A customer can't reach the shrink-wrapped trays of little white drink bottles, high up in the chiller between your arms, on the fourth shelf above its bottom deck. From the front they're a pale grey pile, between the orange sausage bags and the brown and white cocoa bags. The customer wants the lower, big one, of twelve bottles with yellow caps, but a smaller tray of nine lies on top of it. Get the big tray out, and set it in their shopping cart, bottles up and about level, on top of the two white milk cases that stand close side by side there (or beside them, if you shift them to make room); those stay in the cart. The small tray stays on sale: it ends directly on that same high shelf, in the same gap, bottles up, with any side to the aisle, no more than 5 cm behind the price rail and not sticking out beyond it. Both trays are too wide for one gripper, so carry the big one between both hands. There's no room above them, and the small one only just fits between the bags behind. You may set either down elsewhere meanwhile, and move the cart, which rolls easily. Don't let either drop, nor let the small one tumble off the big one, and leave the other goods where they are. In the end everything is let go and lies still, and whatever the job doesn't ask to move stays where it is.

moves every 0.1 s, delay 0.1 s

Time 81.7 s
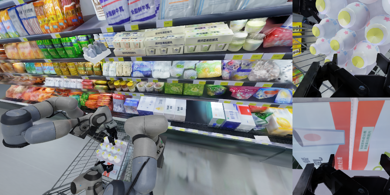C549 R369758294518584551405501531088e455637240 L388731326509581442490558581078e308600310

R503505516502503500500 L497507491497501503500
R503505516502503500500e489498502 L497507491498501503500
R503505516502503500500e489498502 L497507491498501503500
R503505516502502499500 L497507491498501503500
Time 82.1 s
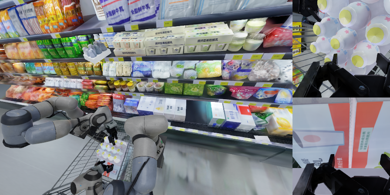C549 R369758294517584551405501532088e455637240 L388731326509581442490558581078e308600310

R503505516502502499500 L497507492498501503500
R503505516502502499500 L497507492498501503500
R503505516502502499500 L497507492498501503500
R503505516502502499500 L497507492498501503500
R503505516502502499500 L497507492498501503500
R503505516502502499500 L497507492498501503500
R502504512502502499500 L497505493498501503510
R500502507502502499500 L498503494498501503510
R499502502502502499500 L498503495498501503510
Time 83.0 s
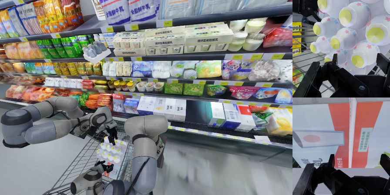C549 R369758294517584551405501532088e455637240 L388731326509581442490558581083e308600310

R498501498502503499500 L499502498498501503500
R497497493501503500500 L500499502
R496493488 L500497504
R496481488 L502488509
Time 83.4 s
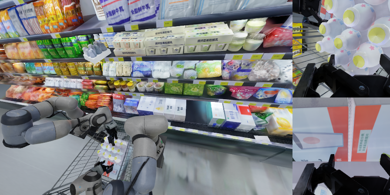C549 R368758293517584552405500532088e454637240 L388731325509581442490559580088e308600310

R498468491 L503479514
R499449494 L503463517
R501434492 L501451517
R500500500500500500500 L500500500500500500500
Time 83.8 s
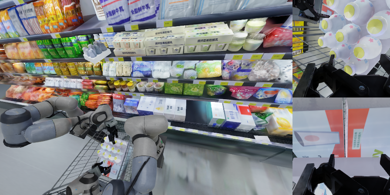C549 R365753290517583553405499532088e455636240 L391725328509581442492559580088e308599311

R500500500 L500500500
R503512503 L495510498
R501509504 L500503503
R497504503 L504499504
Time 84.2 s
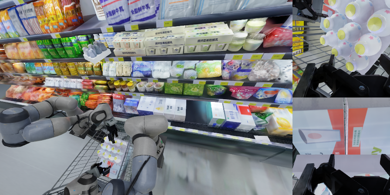C549 R366752289517584552405500532088e455634240 L391724328509581442492559581088e307598311

R498493503500501501500 L501497506499499502500
R500484504 L498496508498499503500
R501465504 L497479509498499503500
R502447503500502501500 L497462510498499503500
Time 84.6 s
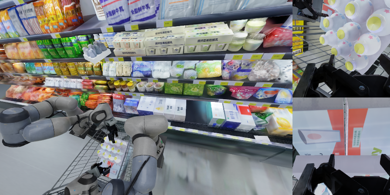C549 R365751289517584552405499532088e455633240 L391724328509581442492558581088e307598312

R506429503 L496444509498499504500
R512420501 L492434506497498504500
R519417505498502497500 L488433508496498504500
R524419511497502496500 L486436513496499504500
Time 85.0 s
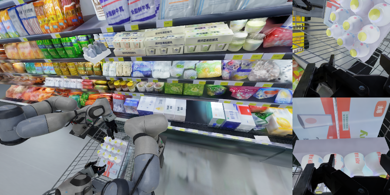C549 R361735289514583554405495532088e459628240 L394709332510582443493557582088e302594314

R531424523497502496500 L485443524496499505500
R536429533497501496500 L487449533497499505500e494478518
R540434541497501496500 L490454541497498505500e505480517
R543438544498501496500 L491457544497498505500
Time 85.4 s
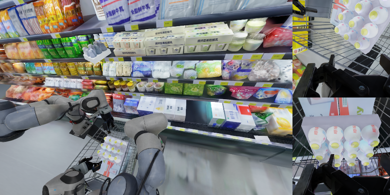C549 R364712294514583554406495533088e467617241 L393692339510582443493558581088e295589318

R545440545498501496500e537465514 L491458544496498505500
R544442545497501496500 L493459546496499505500
R543443545497500496500 L494458547497499504500
R542444546497499496500 L495456547497500503500
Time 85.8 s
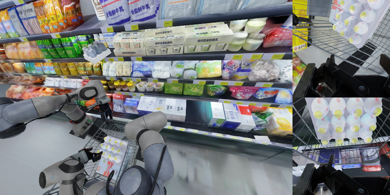C549 R372693306514583554406495533088e476609244 L392681352510582443491558581088e297586320

R539446548498498496500 L492455547498500501500
R537449549498498496500 L489454547498500500500
R534451552499496496500 L484454547499499498500
R531453554500495496500 L480454547500498497500
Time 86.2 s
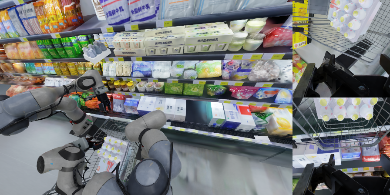C549 R379675319513582555405494531088e484605247 L391668366512582444491557582088e301583323

R528455558502493496500 L474454547502496495500
R524456560503491497500 L469454547504496494500
R520457564505489498500 L463454547506494492500e489512489
R517457566506488499500 L458455546509494490500e488519482
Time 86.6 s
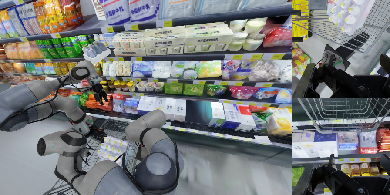C549 R384660333510582557403495524088e488601249 L386655380521581445493557582088e300581325

R517457568507487500500 L455456545510493489500
R517458568508487500500 L452458543511492489500
R517458569509487499500e499505497 L450460542511491489500
R517458569509488499500 L450461542511491489500
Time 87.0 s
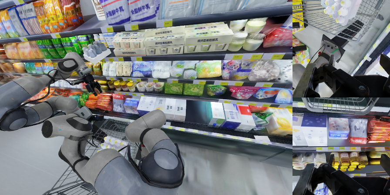C549 R385646351500579562401492511088e489599251 L377641395535581453495552585088e296583323

R516458570509488498500 L450461541510491489500
R516458571509488498500 L451461541510491489500
R516459571508488498500 L452460541509492489500
R516461570508488498500 L453458540509492489500
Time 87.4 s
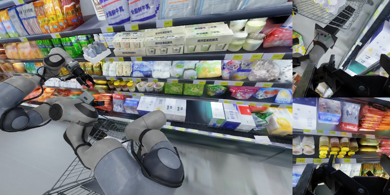C549 R386631369489572568401489496088e487597251 L366629408552578464495544589088e296586320

R514465568506488498500 L453456540508492490500
R510468567505488497500 L453456540508492490500e499490509
R507472568504487497500 L454458542508492490500e497486513
R504474569503486497500 L456460545507493489500
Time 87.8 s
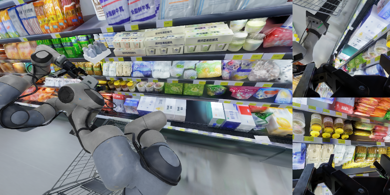C549 R389616387480564574402489483088e483592254 L355616421566571477494536593088e296585321

R500480565503486497500 L463467546506493490500
R498485561502487497500 L469475545505494491500
R496491555502488497500 L475481542505494492500
R494494554502488497500 L480483542505494491500
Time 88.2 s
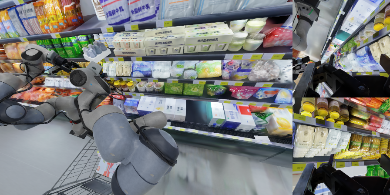C549 R391605404469559575405490469088e481581264 L346606433577563488491529595088e293582324

R493496553503487497500 L485483543506493489500
R492499549503487497500 L488484540505493489500
R490503549503486498500 L490487541505493488500
R488505550503485498500 L492489543506493487500
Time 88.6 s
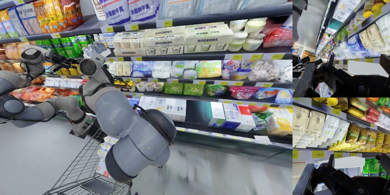C549 R391599418461554575409492459088e481572275 L343602444584554498488523597088e292579328

R488508542502487498500 L494492536505494489500
R487509545503486498500 L495495538506494488500e494488516
R485508545504486498500 L496496538506494487500e492489516
R486509540504487497500 L497496533505494488500
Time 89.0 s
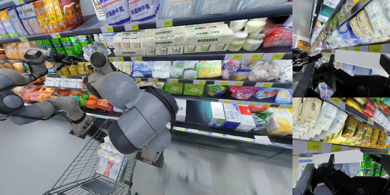C549 R390597429451549572415493448088e485565290 L342599455590543507484518597088e292576331

R486510538503488497500 L499497529504495489500
R487510534502490497500 L500497525504496491500
R487509530502491498500 L499496523504497492500
R488509526502492498500 L499497520503497493500
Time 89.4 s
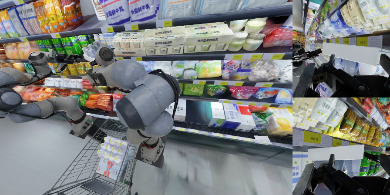C549 R389595439444546569421496439088e489562304 L343598464594532515480514597088e290574334

R489510521502493498500 L498497518503498494500
R490512515501495498500 L498499513502499496500
R491512513501496498500 L499499511501499496500
R491512512501496497500 L499498510501499496500
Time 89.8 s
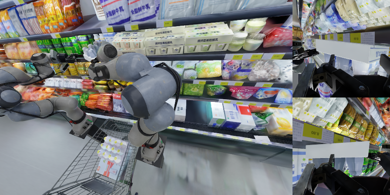C549 R388594444440544566425496434088e492561313 L343597468595526518478512597088e289572337

R491512513501496497500 L499498511501499496500
R491512514501496497500 L499498511502499496500
R491511515501496497500 L498499512502499496500
R491512513501497497500 L498499509501499497500
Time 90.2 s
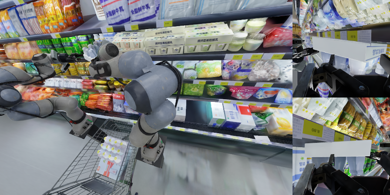C549 R387594447437543565427497432088e494561316 L343596470595523520477512597088e288572338

R492512510501498497500 L498500507
R492513507 L499500505
R492513505 L499499504
R493513504500500497500 L499499503
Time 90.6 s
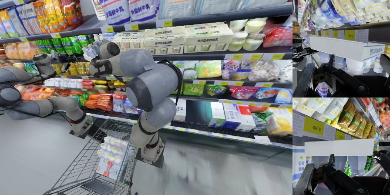C549 R387594448436543564428498431088e495561319 L343597472595521521476511597088e288571339

R493514505500500497500 L499499503
R494512504 L498500503
R495508503 L499500503
R497504502 L499499502
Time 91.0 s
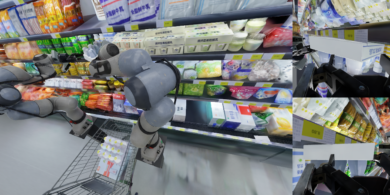C549 R386597449437544564428499430088e493561320 L343597472596520521476511596088e288571339

L500498501
R500497499 L500497500
R501497498 L500497500
R501498497 L500498500
